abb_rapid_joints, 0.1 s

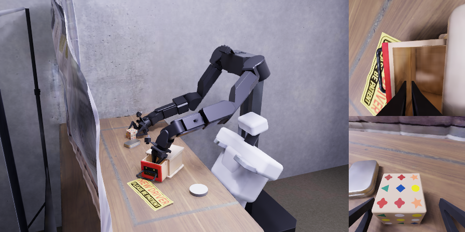R joints -31 11 10 -45 -9 21 4, 636 -190 31, 87 35 -34, 37 -93 0, 94. L joints 59 -24 -34 27 1 -47 -36, 648 357 81, 42 0 -91, -72 -61 -33, 7. Camera 1020 1693 841, -31 -88 -34, -94 34 0
T_ROB_R: MoveAbsJ [-31.0,11.0,10.2,-44.8,-9.3,21.0,4.0], vmax, fine, tool0;
T_ROB_R: g_MoveTo 94.4;
T_ROB_L: MoveAbsJ [59.3,-24.0,-34.5,26.8,0.8,-47.5,-36.4], vmax, fine, tool0;
T_ROB_L: g_MoveTo 7.4;

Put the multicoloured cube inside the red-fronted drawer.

T_ROB_R: MoveAbsJ [-31.0,10.3,10.3,-45.0,-9.1,20.6,4.7], vmax, fine, tool0;
T_ROB_R: g_MoveTo 51.7;
T_ROB_L: MoveAbsJ [62.7,-22.1,-36.8,19.5,-1.8,-47.6,-31.6], vmax, fine, tool0;
T_ROB_L: g_MoveTo 20.4;
